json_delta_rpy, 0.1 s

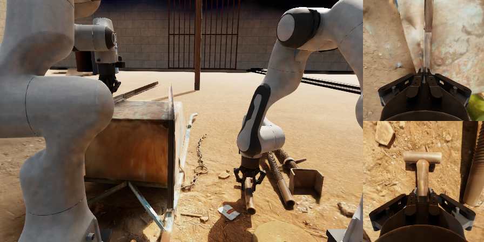R 474 -197 54, -3 -1 -100, -19 -98 2, 30. L 654 422 408, -1 0 -100, -36 -93 0, 4. Camera -429 100 640, 95 -1 -30, -1 -100 0

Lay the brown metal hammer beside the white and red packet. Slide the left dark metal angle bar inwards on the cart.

{"right": {"position": {"x": -1.0, "y": -0.1, "z": -3.4}, "rotation": {"roll": -0.1, "pitch": 0.0, "yaw": -0.2}, "grip": 0.00}, "left": {"position": {"x": 0.0, "y": -0.3, "z": -1.0}, "grip": 0.01}}
